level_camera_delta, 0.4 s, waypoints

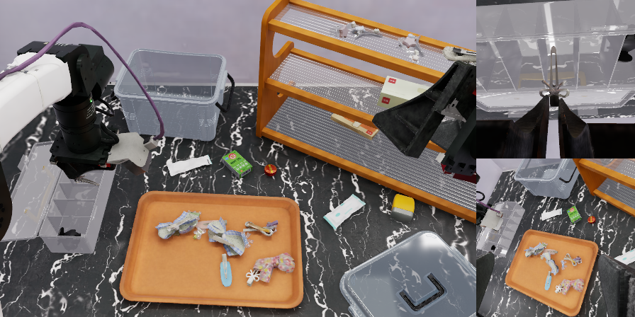R 204 372 375, -42 21 88, 82 49 28, 92. L -290 625 503, -6 100 0, -9 0 -100, 7. Camera 734, 0 76 65, 100 0 0

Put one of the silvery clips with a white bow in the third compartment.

R500500500500500500500 L487498495499493503493
